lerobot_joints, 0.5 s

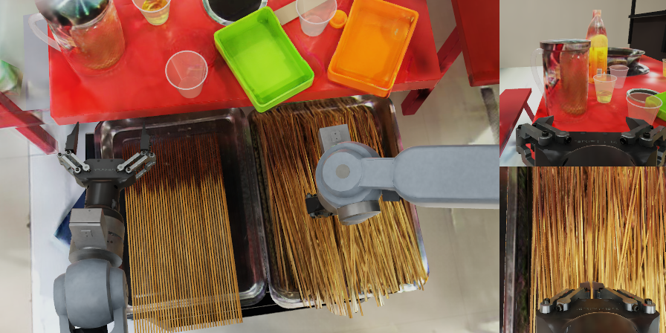R joints 11 48 -75 108 146 -15 67, 359 -130 74, 4 -1 -100, -1 -100 0, 5. L joints 74 -79 -31 -114 -8 25 7, 540 202 222, 94 -16 -28, -18 -98 -2, 103. Camera 117 54 1287, 28 -5 -96, -18 -98 0
{"right_j1.pos": 11.2, "right_j2.pos": 47.5, "right_j3.pos": -75.2, "right_j4.pos": 108.0, "right_j5.pos": 146.1, "right_j6.pos": -14.9, "right_j7.pos": 67.0, "right_grip.pos": 5, "left_j1.pos": 74.3, "left_j2.pos": -79.2, "left_j3.pos": -30.9, "left_j4.pos": -114.3, "left_j5.pos": -8.2, "left_j6.pos": 24.6, "left_j7.pos": 6.7, "left_grip.pos": 100}

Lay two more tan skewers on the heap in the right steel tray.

{"right_j1.pos": 11.1, "right_j2.pos": 47.4, "right_j3.pos": -75.2, "right_j4.pos": 107.9, "right_j5.pos": 146.0, "right_j6.pos": -15.1, "right_j7.pos": 66.9, "right_grip.pos": 16, "left_j1.pos": 74.3, "left_j2.pos": -79.2, "left_j3.pos": -30.9, "left_j4.pos": -114.3, "left_j5.pos": -8.2, "left_j6.pos": 24.6, "left_j7.pos": 6.7, "left_grip.pos": 100}
